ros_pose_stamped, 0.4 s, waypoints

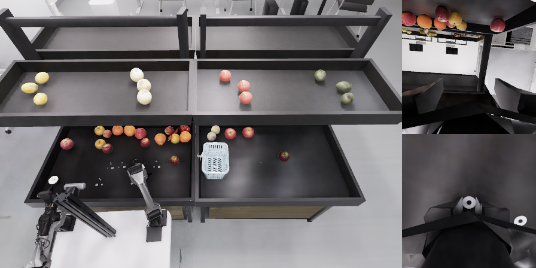R 313 -152 18, 0 1 -100, -42 91 1, 19. L 182 312 276, 99 8 -15, -9 99 -9, 86. Camera -445 -565 1627, 60 -2 -80, -4 -100 0
right_pose: {position: {x: 0.3134, y: -0.1517, z: 0.0185}, orientation: {x: 0.214, y: -0.977, z: -0.003, w: 0.002}}
right_gripper: {position: 0.0192}
left_pose: {position: {x: 0.1818, y: 0.3125, z: 0.2758}, orientation: {x: -0.066, y: 0.757, z: -0.006, w: 0.650}}
left_gripper: {position: 0.0858}

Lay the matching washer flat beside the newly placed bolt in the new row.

right_pose: {position: {x: 0.3094, y: -0.1534, z: 0.0162}, orientation: {x: 0.217, y: -0.976, z: -0.002, w: 0.011}}
right_gripper: {position: 0.0134}
left_pose: {position: {x: 0.1818, y: 0.3124, z: 0.2760}, orientation: {x: -0.066, y: 0.757, z: -0.006, w: 0.651}}
